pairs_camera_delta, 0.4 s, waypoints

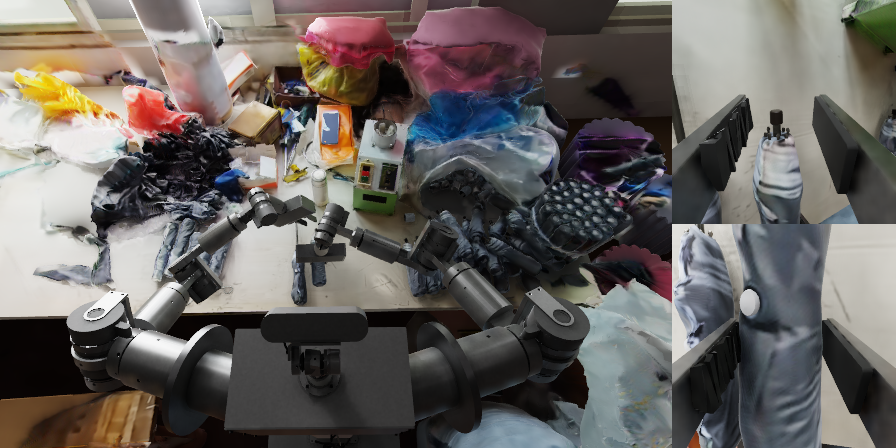R -65 137 1463, -9 31 95, 99 -2 11, 47. L -101 -11 1510, 51 26 82, 85 -32 -42, 37. Camera 1422, -2 -50 -87

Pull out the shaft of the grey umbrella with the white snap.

R: position x=+0 y=+1 z=+0 rotation rx=-0.1 ry=-0.1 rz=+0.1 grip=-45 | L: position x=+20 y=+25 z=+30 rotation rx=+0.0 ry=-0.1 rz=+0.1 grip=-1
